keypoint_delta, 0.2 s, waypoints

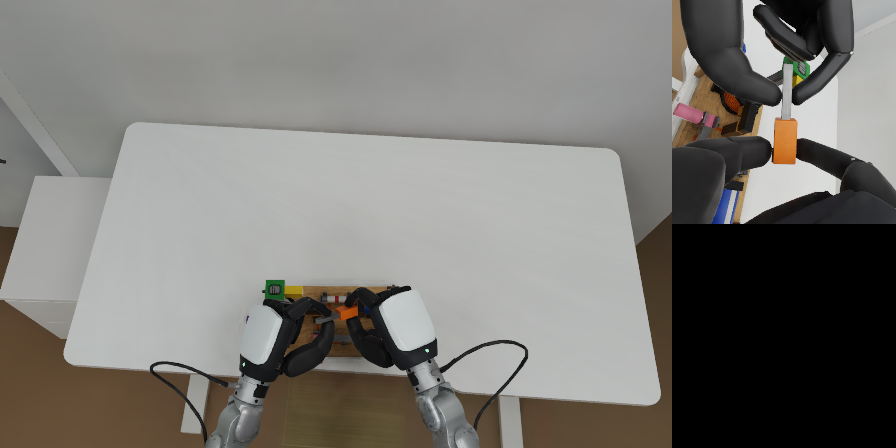R 24 961 325, -70 54 47, -12 -74 67, 16, tips -11 96 188, -10 128 191, -17 98 120, -37 101 116, -58 103 121. L -11 954 312, 84 21 50, -22 -71 67, 6, tips -6 93 192, -6 115 196, 5 92 124, 26 97 121, 46 101 126. Camera 1193, 0 89 45, 100 0 0

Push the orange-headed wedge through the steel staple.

R500500500498488511502512489 L500500500501504496499496504t500500500i500500500
